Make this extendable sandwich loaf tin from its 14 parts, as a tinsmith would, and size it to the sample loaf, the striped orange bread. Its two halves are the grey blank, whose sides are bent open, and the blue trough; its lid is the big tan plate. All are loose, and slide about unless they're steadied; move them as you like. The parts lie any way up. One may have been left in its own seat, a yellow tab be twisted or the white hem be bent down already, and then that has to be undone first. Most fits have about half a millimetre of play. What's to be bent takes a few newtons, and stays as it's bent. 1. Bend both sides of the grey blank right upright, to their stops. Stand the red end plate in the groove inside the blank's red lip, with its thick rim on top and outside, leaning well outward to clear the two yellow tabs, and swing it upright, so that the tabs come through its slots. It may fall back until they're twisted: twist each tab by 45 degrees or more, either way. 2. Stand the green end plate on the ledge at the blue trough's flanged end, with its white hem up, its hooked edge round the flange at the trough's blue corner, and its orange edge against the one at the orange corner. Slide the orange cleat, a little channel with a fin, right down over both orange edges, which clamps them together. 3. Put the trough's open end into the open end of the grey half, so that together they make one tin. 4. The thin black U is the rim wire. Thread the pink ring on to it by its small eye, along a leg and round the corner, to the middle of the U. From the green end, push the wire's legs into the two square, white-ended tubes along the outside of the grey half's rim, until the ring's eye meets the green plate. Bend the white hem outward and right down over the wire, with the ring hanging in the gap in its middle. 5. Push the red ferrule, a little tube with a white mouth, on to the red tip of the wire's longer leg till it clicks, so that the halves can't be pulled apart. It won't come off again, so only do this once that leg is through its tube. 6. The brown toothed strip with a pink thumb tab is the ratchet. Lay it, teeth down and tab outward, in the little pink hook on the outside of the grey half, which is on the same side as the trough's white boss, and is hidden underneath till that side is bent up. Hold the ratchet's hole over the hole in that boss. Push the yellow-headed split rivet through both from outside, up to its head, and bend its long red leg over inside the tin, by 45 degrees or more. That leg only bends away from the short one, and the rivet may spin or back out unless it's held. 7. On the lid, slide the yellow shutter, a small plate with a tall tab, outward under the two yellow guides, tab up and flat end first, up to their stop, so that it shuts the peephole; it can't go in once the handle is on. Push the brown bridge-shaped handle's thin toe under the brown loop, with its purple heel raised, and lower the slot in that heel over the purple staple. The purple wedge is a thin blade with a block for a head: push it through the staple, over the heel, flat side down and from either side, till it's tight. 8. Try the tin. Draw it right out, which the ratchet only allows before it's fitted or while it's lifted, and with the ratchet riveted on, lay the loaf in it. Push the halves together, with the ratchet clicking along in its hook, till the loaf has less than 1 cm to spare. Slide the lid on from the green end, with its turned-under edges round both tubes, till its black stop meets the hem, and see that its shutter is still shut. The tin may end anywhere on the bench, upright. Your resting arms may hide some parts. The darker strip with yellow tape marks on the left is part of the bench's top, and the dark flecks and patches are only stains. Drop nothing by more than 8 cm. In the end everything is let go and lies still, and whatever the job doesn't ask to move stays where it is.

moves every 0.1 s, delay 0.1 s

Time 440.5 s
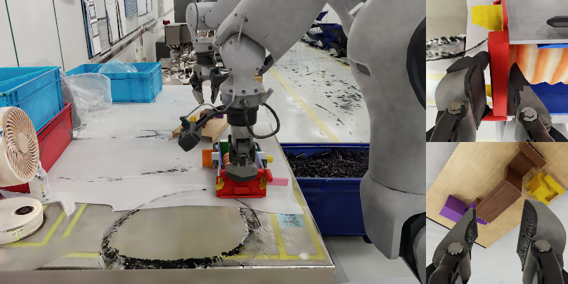C522 R495580522500600491403498476036e559475537 L514589419502600501496499600014e554474372

R497496514506565499500e495483426
R496494515506549500500e497488444
R495493513506532501500e499493461
R496495511505515501500e500496479
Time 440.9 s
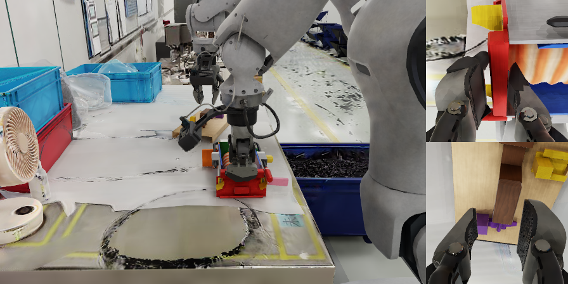C522 R494580524498600494404500529036e557471523 L514589419502600501496499600014e554474372

R498497507503503501500
R499499505
R499499503
R499499503
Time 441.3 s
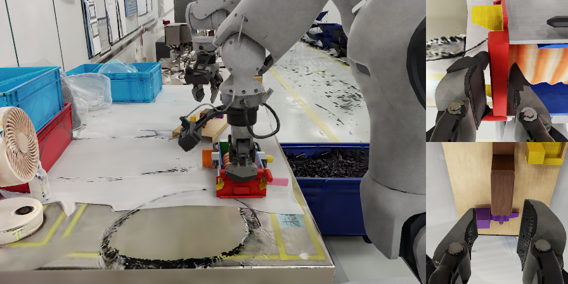C522 R494579525497600496405499532036e557470519 L514589419502600501496499600014e554474372

R499499503
R499499503
R499499502
hold
hold
